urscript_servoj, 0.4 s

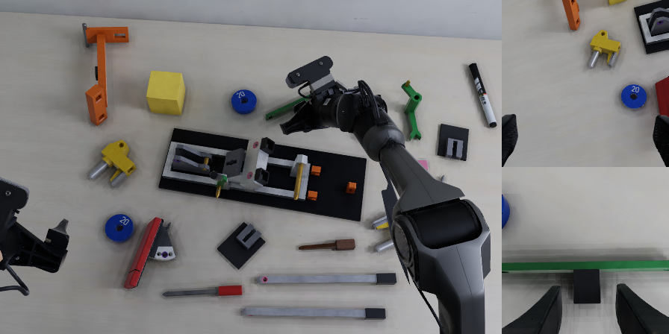R joints 20 137 -103 19 28 -28, 540 -69 30, 48 32 -82, 56 -83 0, 39. L joints 6 43 -45 -3 57 24, 205 310 256, 65 3 -76, -21 -95 -21, 100. Camera -1 -14 951, 40 4 -91, 10 -99 0
servoj([0.3532, 2.3971, -1.7904, 0.3287, 0.4803, -0.4924]) # right
rq_move(156) # right
servoj([0.1051, 0.7566, -0.7849, -0.0580, 0.9973, 0.4210]) # left
rq_move(0) # left

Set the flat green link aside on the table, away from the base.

servoj([0.3575, 2.4453, -1.8429, 0.3209, 0.4906, -0.4800]) # right
rq_move(157) # right
